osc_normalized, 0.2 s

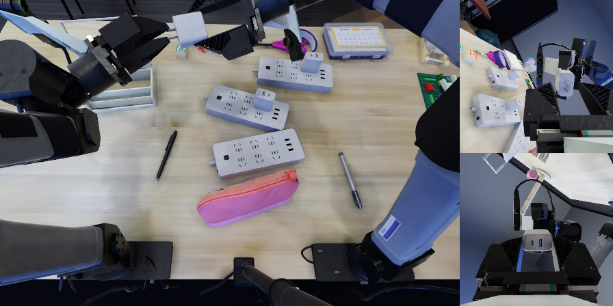R 377 92 245, -10 92 -37, -81 -29 -51, 48. L 363 158 248, 63 -77 13, -44 -21 87, 50. Camera 16 41 522, 40 -2 -91, 1 -100 3

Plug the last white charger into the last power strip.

[0.024, -0.144, -0.013, -0.026, -0.046, 0.023, 0.38, 0.119, 0.064, 0.014, -0.049, 0.114, 0.072, -0.06]
